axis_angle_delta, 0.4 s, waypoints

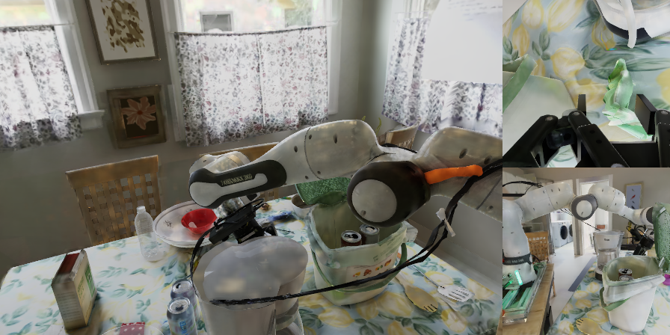R 625 -4 136, -60 -12 -79, 62 56 -55, 52. Camera 169 551 710, 62 -69 -37, -76 -65 -7

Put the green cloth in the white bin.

position: 1.6 -0.9 -0.4; rotation: 0.51 -0.06 0.86 23.1; gripper: 7.4
